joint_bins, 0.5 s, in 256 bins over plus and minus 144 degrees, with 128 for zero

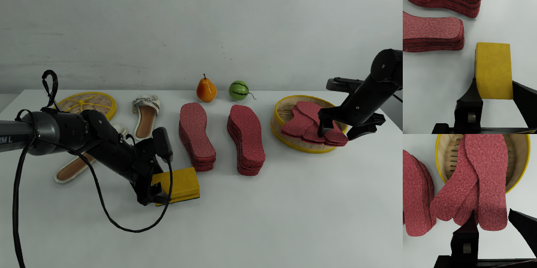R joints -7 117 -98 4 62 -1, 465 -335 102, 23 3 -97, -10 -99 -5, 71. L joints -16 103 -61 -39 43 85, 331 103 57, 11 -47 -87, -97 -26 2, 60. Camera 9 24 512, 74 -2 -67, -1 -100 1

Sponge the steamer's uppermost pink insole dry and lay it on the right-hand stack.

128 128 128 128 128 128 157 128 128 128 128 128 128 125
